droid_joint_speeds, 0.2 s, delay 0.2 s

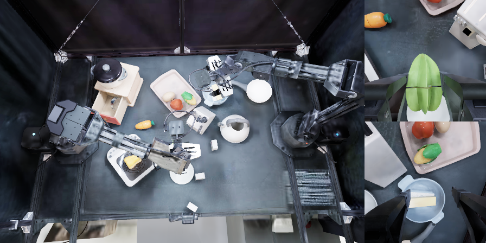R joints -27 -5 20 6 50 -51, 163 -92 160, 11 38 -92, 91 33 25, 59. L joints -20 27 -9 25 85 -121, -64 34 98, 47 6 -88, 10 -100 -1, 37. Camera -275 18 974, 34 -1 -94, -3 -100 0

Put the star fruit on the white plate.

[0.00, 0.00, 0.00, 0.00, 0.00, 0.00, 0.07, -0.24, 0.37, -0.38, -0.01, 0.14, -0.22, 1.00]
